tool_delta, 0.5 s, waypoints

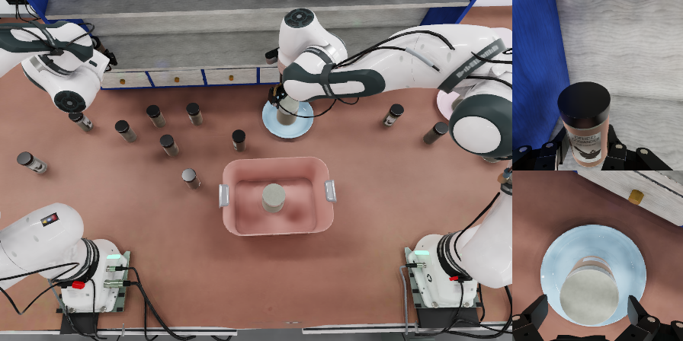R 104 930 594, 1 100 0, 89 -1 46, 89. L -527 872 742, -15 49 86, 99 1 17, 43. Camera 1045, -1 94 35, 100 1 0

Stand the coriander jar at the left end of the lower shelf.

R500500500501500501501 L491501514499499500460
